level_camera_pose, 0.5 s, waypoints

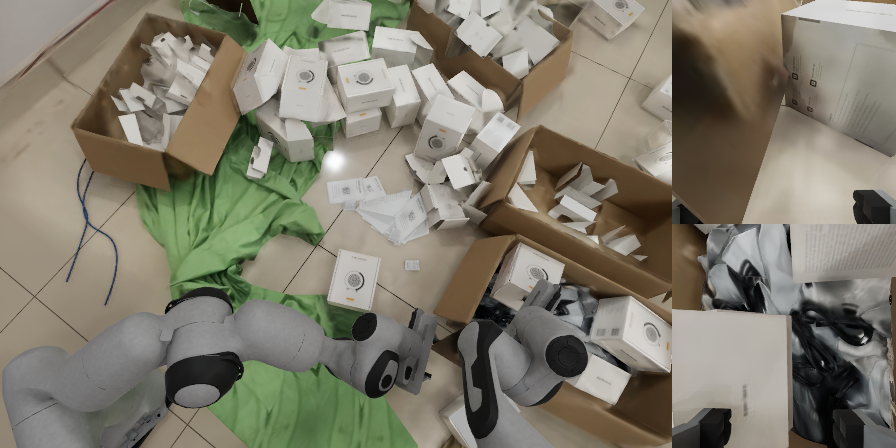R 464 904 89, 22 91 35, -48 42 -77, 59. L 267 1027 -21, 69 67 -25, -34 0 -94, 78. Camera 1092, 1 94 33, 100 -1 0
R616726272522591535452542423059 L567757245569567475466500406078

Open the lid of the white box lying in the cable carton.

R617723275532580550457559432066
